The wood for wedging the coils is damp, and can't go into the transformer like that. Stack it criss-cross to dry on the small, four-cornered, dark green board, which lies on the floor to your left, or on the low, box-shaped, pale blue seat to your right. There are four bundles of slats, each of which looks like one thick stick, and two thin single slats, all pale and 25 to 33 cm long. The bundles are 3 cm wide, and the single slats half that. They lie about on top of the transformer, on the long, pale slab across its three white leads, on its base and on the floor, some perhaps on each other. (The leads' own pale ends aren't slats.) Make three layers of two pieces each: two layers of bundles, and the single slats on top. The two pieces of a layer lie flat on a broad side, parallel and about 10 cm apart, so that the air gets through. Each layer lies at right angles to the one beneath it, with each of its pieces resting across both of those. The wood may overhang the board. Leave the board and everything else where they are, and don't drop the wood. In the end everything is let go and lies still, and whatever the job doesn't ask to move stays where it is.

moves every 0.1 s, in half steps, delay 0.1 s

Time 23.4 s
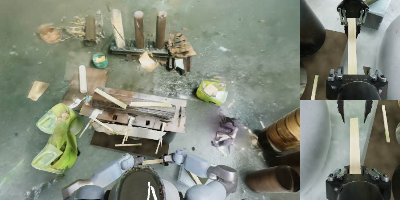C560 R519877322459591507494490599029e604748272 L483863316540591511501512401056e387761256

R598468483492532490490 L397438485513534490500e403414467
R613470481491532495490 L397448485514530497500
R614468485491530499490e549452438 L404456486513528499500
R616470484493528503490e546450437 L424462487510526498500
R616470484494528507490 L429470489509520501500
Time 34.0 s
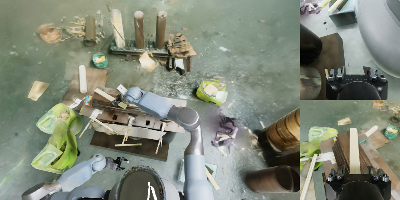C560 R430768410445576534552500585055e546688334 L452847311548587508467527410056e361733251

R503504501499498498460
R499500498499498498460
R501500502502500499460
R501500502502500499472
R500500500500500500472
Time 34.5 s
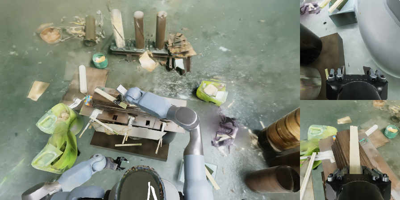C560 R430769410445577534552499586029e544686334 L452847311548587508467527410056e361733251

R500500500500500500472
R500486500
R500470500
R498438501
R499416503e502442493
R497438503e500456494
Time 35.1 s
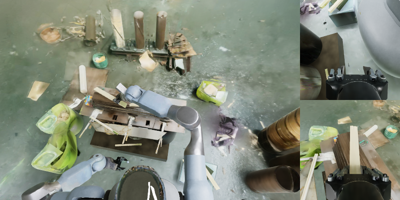C560 R430759410445577533552500586029e545683334 L452847311548587508467527410056e361733251

R501478502
R500504496
hold
hold
hold
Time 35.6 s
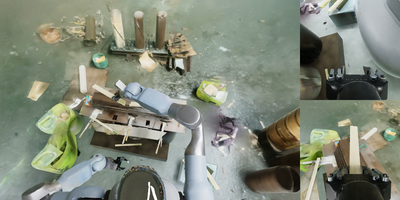C560 R430756410445577534551499586029e549678333 L452847311548587508467527410056e361733251

R519488493500508504490
R537474485498516507490
R564470471501522513490
R579472454501524514490e613482477
R597488440500526515490e624488466
R602492436503526514490
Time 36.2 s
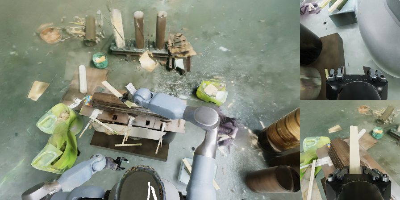C560 R450751406447571547570505572029e569678328 L452847311548587508467527410056e361733251

R607498432504526516490
R604498431502526516490
R605502433501528514490
R605504435503528514490e602554432
R605508433504528511490e595562426
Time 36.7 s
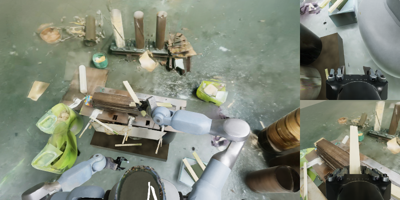C560 R481750393454562564586512550029e597682314 L452847311548587508467527410056e361733251

R604506437505530513490
R601504439506528510490
R607508438505528507490
R606514437502530506490e559538414
R605518439501530504490e552542413
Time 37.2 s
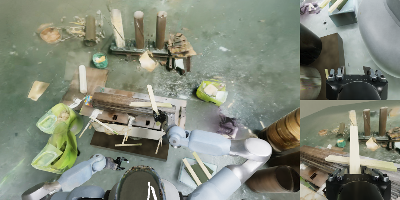C560 R511752380471555578596516524029e616691293 L452847311548587508467527410056e361733251

R603520440501530502490
R606522441499530498490
R604530442496528495490
R604536442493530492490
R601544441488530492490e517516444
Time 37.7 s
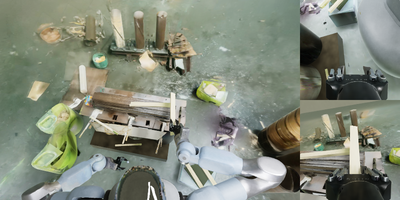C560 R540759366496557582599513495029e625696275 L452847311548587508467527410056e361733251

R595552441486528491490e512518450
R589564441486530493490
R578572441489530494490
R568590439487528494490
R562598439488526496490
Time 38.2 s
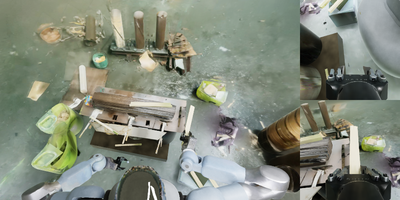C560 R562776350521565573595505468029e627701268 L452847311548587508467527410056e361733251

R554604440488524498490
R549608440489526500490
R542612443491524499490e488556507
R538614444493522498490e487566501
R536618443494524500490
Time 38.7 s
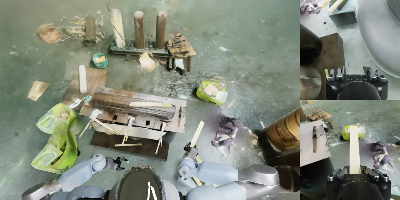C560 R574802336536570561585502448029e625711270 L452847311548587508467527410056e361733251

R532616444494522500490
R529616448496520500490
R529616448496520500490e478578472
R527618448496522501490e477584453
R527620444496524501490
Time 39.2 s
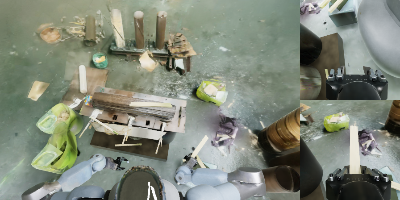C560 R581832322546573551574501432029e619728267 L452847311548587508467527410056e361733251

R527620448496522501490
R528618450496522501490
R528610452496524501490
R525602456496524501490
R522584470498522501490
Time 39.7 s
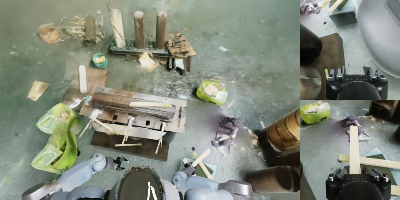C560 R585860311552576539559501420029e611746254 L452847311548587508467527410056e361733251

R519572473498520501490e457550452
R513552484498516501490e463540456
R510540487498512501490
R506518500500506500490
R503506501e492508490
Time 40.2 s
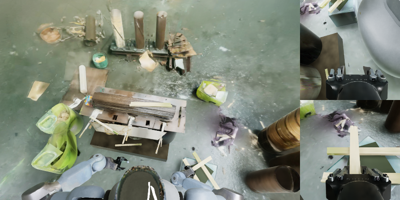C560 R588872306556577532550500413029e603755246 L452847311548587508467527410056e361733251

Re494506491
hold
hold
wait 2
R501514502
R501528502
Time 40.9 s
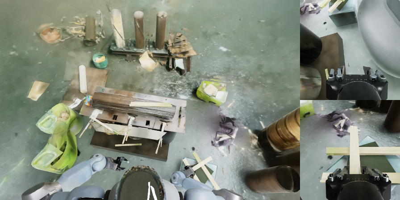C560 R588873307556577532549500413029e601757244 L452847311548587508467527410056e361733251

R502532499e466526468
R504528499499502498490e464528458
R503520492
R503512497
R503504501502500499528e488506481
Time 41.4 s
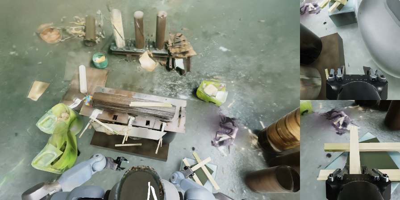C560 R588879307557577531549499413029e596761240 L452847311548587508467527410056e361733251

R500502500502500499528e490506480
R499502496500500500524
R500500500500500500508
hold
hold
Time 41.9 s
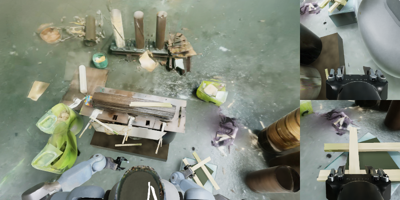C560 R588879307557576531549500413055e596760237 L452847311548587508467527410056e361733251

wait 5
R503480512501490502500
R503458525501482502500
R510438548501472502500e544460481
R505432567500466504500e547454482
R513422581502464506500
R513416594502460506500
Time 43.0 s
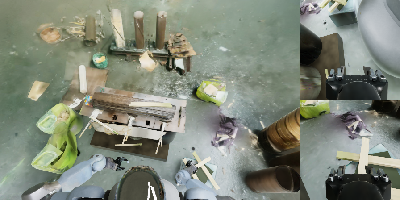C560 R590865320545578544569501428055e606750237 L452847311548587508467527410056e361733251

R514416600502458506500
R513416604502460506500
R516418601501460504500e544432519
R515416604501458504500e539436517
R518418600501460504500
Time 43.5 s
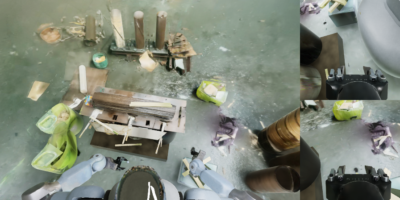C560 R593845345521579557591505459055e619733242 L452847311548587508467527410056e361733251

R521418601501460502500
R518418600501460502500
R517416598501462502500
R513416594503460501500
R512414590503460501500
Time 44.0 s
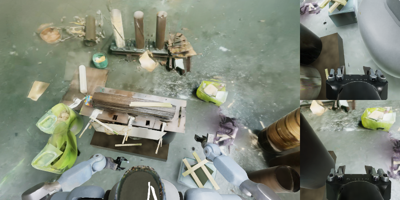C560 R593825369495580560600509497055e625721249 L452847311548587508467527410056e361733251

R506414581503462501500
R502410581504462500500
R495410575504462500500
R487412570505462502500
R474412560506462504500
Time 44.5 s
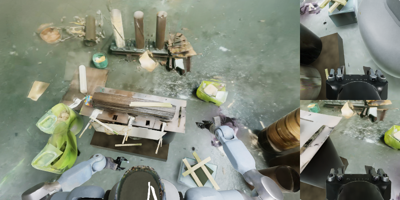C560 R589803387471578556593510535055e625718258 L452847311548587508467527410056e361733251

R469410553506462504500
R457408543506462504500
R448404538509462505500
R436406529506462504500
R429408526506462504500
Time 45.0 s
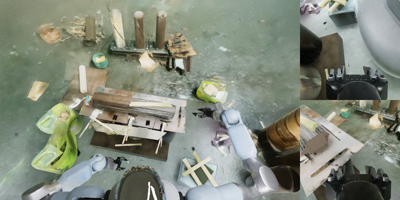C560 R576780396449574545574511566055e622716272 L452847311548587508467527410056e361733251

R413412524504460500500
R409422521501460497500
R396428520500462496500
R396438520499466492500
R389452514497468486500
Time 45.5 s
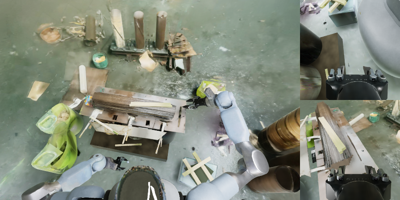C560 R550761400439575525547509588055e614711292 L452847311548587508467527410056e361733251

R387460513497468482500e446448592
R383470508497470477500e438442589
R383478508496474474500
R379488505497474471500
R379492505499472470500
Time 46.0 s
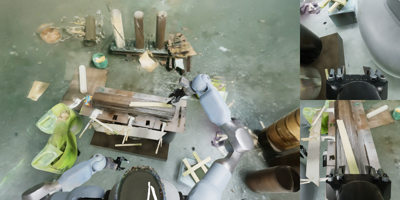C560 R519755401451587507523505597055e597700314 L452847311548587508467527410056e361733251

R398498504500474472500
R414504506500478474500e407436554
R443514508502482478500e427440538
R462520508503484480500
R485522506503490486500
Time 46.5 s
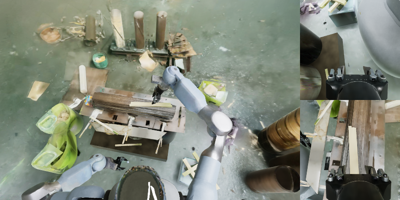C560 R498757401470595500504501600055e577688328 L452847311548587508467527410056e361733251

R494520502503494490500
R503510503502498495500e490476502
R501504502e494476500
R509500505
R503500503
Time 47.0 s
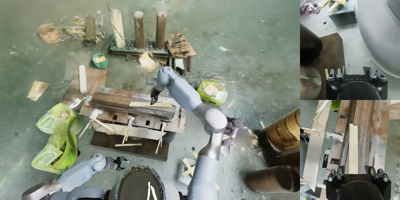C560 R497760402474597500501500600055e572685329 L452847311548587508467527410056e361733251

hold
hold
hold
hold
hold
hold
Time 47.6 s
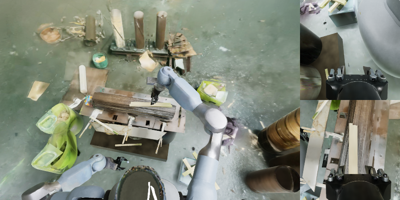C560 R498760402474597500501500600055e572685329 L452847311548587508467527410056e361733251

R498522494
R496542491
R497550488
R499542492e498500501
R500528496e496486501
R506516500
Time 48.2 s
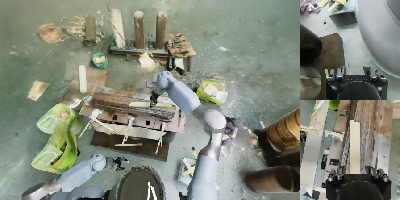C560 R497769400474597500501500600055e573687329 L452847311548587508467527410056e361733251

R503504501499500498460
R500502500498500501460
R500500500498500501460
R502502499500500500472
R499502498500500500472
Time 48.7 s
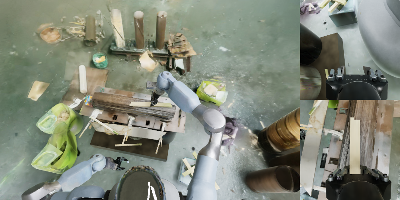C560 R497769401474597500501501600029e572686329 L452847311548587508467527410056e361733251

R499502498500500500471
R502486499
R502470499
R501438502
R499418503e493434494
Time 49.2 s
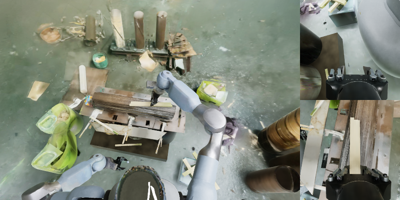C560 R497764400474597499501501600029e572684329 L452847311548587508467527410056e361733251

R500442504e494448496
R505480507
R503504501
hold
hold
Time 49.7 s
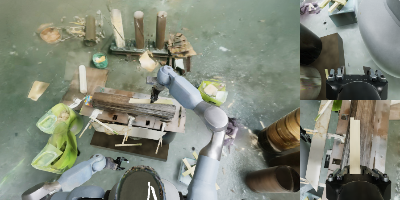C560 R497757400474597500501501600029e574676327 L452847311548587508467527410056e361733251

hold
R515490483500494500490
R527478466498488501490
R550484442496484501490
R562496422496482501490e572466459
R576512403494478500490e581466449
R578514398493476498490
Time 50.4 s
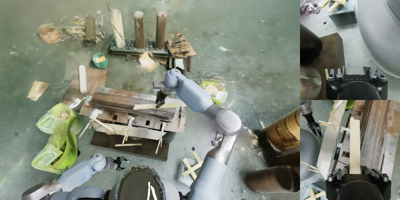C560 R510755385473596493487503599029e587673320 L452847311548587508467527410056e361733251

R578522394494478500490
R577524394494478500490
R575528397494478500490
R574532398496480500490
R577542401496482500490e563504430
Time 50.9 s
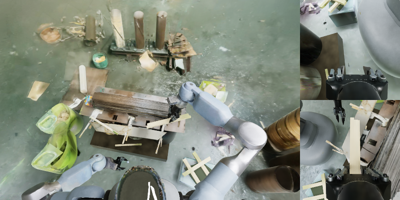C560 R531762360476596484469508595029e606673304 L452847311548587508467527410056e361733251

R575548402496482500490e556506430
R575558412496486501490
R572564416496488501490
R572576420496490501490
R566582422498492501490
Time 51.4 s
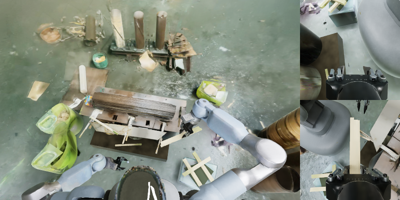C560 R550778339478595479457510590029e619678287 L452847311548587508467527410056e361733251

R565590429
R560594435
R559598442
R558602445
R559604449499500503490
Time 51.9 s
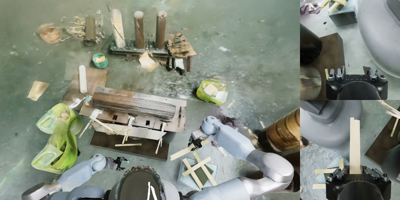C560 R566802325478595479455509589029e626686274 L452847311548587508467527410056e361733251

R563606447e512538465
R564604445500502500490e510536466
R560602446
R562600443502502499490
R566600439502502499490
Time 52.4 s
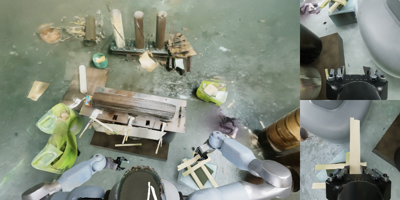C560 R581828313477595481455507589029e627693269 L452847311548587508467527410056e361733251

R568598432502500499490
R568596432502498499490
R567594430502498499490e499534492
R568594428503498497490e498540494
R560588435504498499490
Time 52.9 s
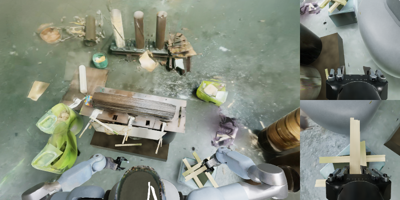C560 R597853297477596485453503588029e627700269 L452847311548587508467527410056e361733251

R553584443502498499490
R541574458504498499490
R537566464
R523550478501498497490
R515538488
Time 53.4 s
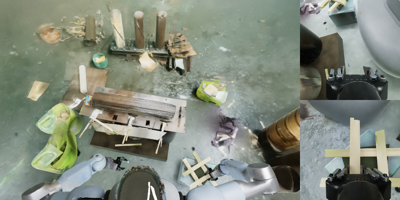C560 R605870287477597487451500587029e625709272 L452847311548587508467527410056e361733251

R507520495e497518497
R505506496e501508491
R503500501
hold
hold
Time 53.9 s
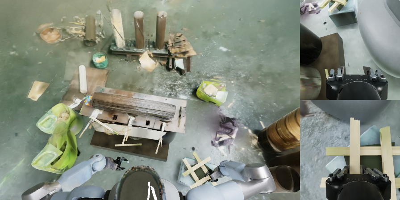C560 R606873287478597487451500587029e623713273 L452847311548587508467527410056e361733251

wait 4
R501514502
R503528501501500502490
R499532503
R504528500
R501520502
R501512502
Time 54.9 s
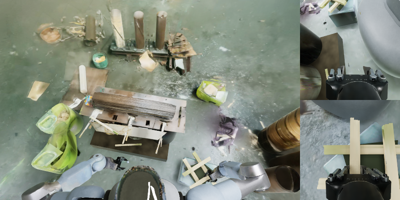C560 R607879287478597487451500587029e621717275 L452847311548587508467527410056e361733251

R499504503500500500528
R499502503500500500528
R497500503500500500524
R497500503501500502508
R497500503
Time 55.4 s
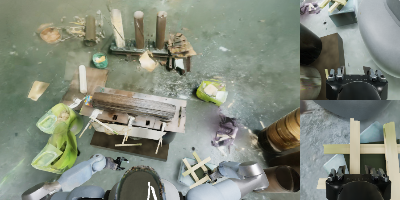C560 R607879287477596487450500587055e621718276 L452847311548587508467527410056e361733251

hold
hold
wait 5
R485478500496502501500
R472456500493504505500
R445434507490506508500
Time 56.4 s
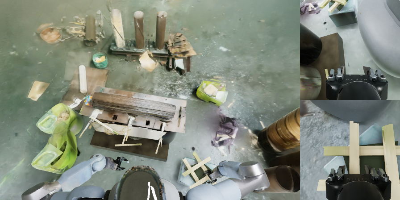C560 R604876287476596485452502588055e622715275 L452847311548587508467527410056e361733251

R424426509489506511500
R400420514488508513500
R392416510488510513500
R389416512488508513500e512476471
R388418510486508514500e511486472
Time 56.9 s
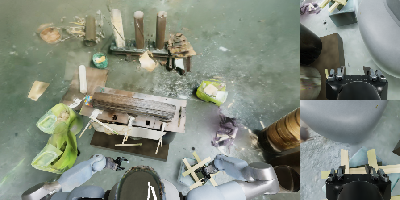C560 R582856288465591476458508591055e625706271 L452847311548587508467527410056e361733251

R386420511487510516500
R388422505489508515500
R391420507489508515500
R392420508489510515500
R394420510491512514500
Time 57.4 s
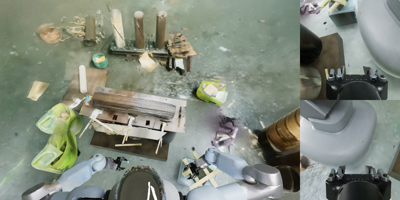C560 R554836290451582470466514593055e627704268 L452847311548587508467527410056e361733251

R393418508493510514500e504500488
R393416508493510514495e503504486
R393416506493512516495
R397416506495512515495
R398416508499514513500
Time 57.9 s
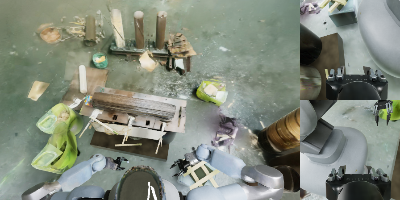C560 R527816293438573471475517595051e627704267 L452847311548587508467527410056e361733251

R397412513501514514500
R398410508501514514500
R399414516505514513500
R398416519507514512500e497518503
R396422530506516509494e489532521
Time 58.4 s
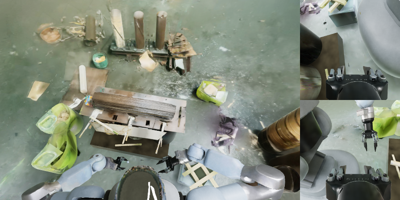C560 R502795298427566483489512599050e626705270 L452847311548587508467527410056e361733251

R392430536505518507494
R391442550506516504494
R394452557505516502500
R396462569506516500500
R399468572506516498500
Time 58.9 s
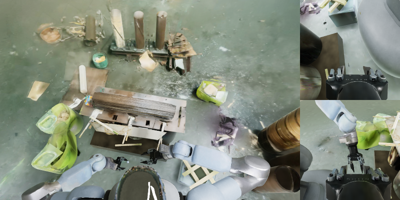C560 R474781312424565498505509599044e617715285 L452847311548587508467527410056e361733251

R401476582506516498500
R403482588505516496500
R407490592504518494500
R407490592503518492500
R411496595503518490500e395462604
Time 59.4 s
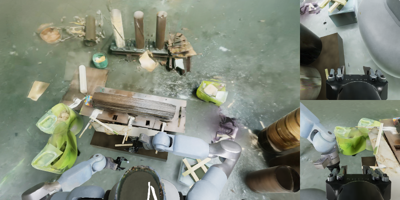C560 R449777333427567512522506597044e594724308 L452847311548587508467527410056e361733251

R412500599503518490500
R413506601503520490500
R412508599503520490500e381468564
R420512592501520491500e387468551
R429514588500520489500
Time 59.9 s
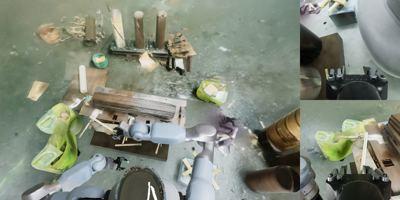C560 R426777356435572524538503593044e567718326 L452847311548587508467527410056e361733251

R445522573500520489500
R451522562501520491500
R473526541500516494500e443476514
R485526523500512496500e462466513
R503516518502506495500
